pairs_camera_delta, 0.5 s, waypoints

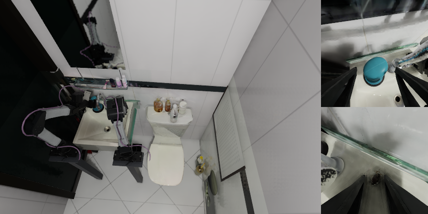R -349 -11 1424, -32 -18 93, 90 -36 24, 39. L -539 -58 1311, 26 -31 91, 95 26 -18, 82. Camera 1302, 0 -56 -83

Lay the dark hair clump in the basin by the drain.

R: position x=+3 y=+1 z=+4 rotation rx=-0.3 ry=+1.3 rz=+1.2 grip=-8 | L: position x=+2 y=-8 z=+8 rotation rx=+0.6 ry=+0.2 rz=+0.1 grip=-1
